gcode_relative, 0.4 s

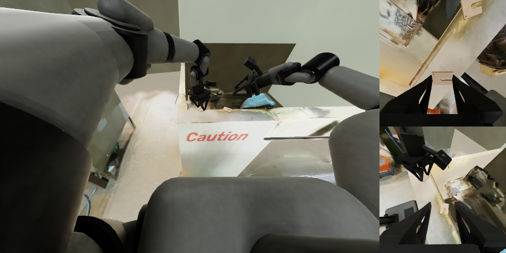R 541 -170 138, 39 69 -62, 91 -39 13, 50. L 531 -9 46, -2 -24 -97, -76 -62 17, 43. Base. Camera 63 59 388, 69 -1 -73, 0 -100 1

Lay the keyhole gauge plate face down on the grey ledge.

T1 G91 G1 X-9.4 Y36.7 Z-12.2 A5.1 B-8.9 C7.7 S52.9
T2 G91 G1 X-2.5 Y11.4 Z14.4 A-16.1 B0.5 C1.2 S36.0
